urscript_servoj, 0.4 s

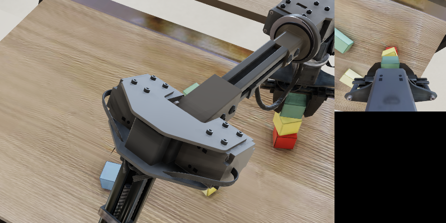R joints -13 33 -22 1 79 -31, 412 -98 91, 0 0 -100, 29 -96 0, 29. Camera -8 -120 588, 53 27 -80, 45 -89 0
servoj([-0.2327, 0.5801, -0.3923, 0.0130, 1.3752, -0.5376])
rq_move(107)

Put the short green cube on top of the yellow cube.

servoj([-0.2326, 0.5985, -0.3905, 0.0140, 1.3559, -0.5352])
rq_move(255)
